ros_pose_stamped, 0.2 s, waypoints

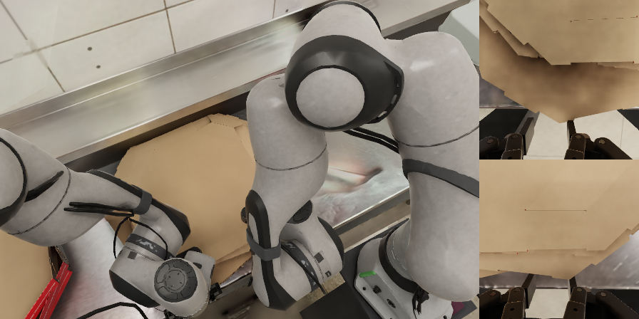R 180 -114 28, 3 1 -100, 0 -100 -1, 42. L 143 125 28, -1 0 -100, 0 -100 0, 42. Camera 6 75 988, 42 -22 -88, -45 -89 0
right_pose: {position: {x: 0.1798, y: -0.1140, z: 0.0280}, orientation: {x: -1.000, y: 0.001, z: -0.017, w: 0.003}}
right_gripper: {position: 0.0415}
left_pose: {position: {x: 0.1427, y: 0.1252, z: 0.0283}, orientation: {x: -1.000, y: 0.000, z: 0.003, w: 0.002}}
left_gripper: {position: 0.0420}

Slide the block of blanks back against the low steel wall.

right_pose: {position: {x: 0.1875, y: -0.1119, z: 0.0251}, orientation: {x: -1.000, y: 0.002, z: -0.005, w: 0.001}}
right_gripper: {position: 0.0423}
left_pose: {position: {x: 0.1777, y: 0.1289, z: 0.0261}, orientation: {x: -1.000, y: 0.003, z: -0.004, w: 0.000}}
left_gripper: {position: 0.0423}
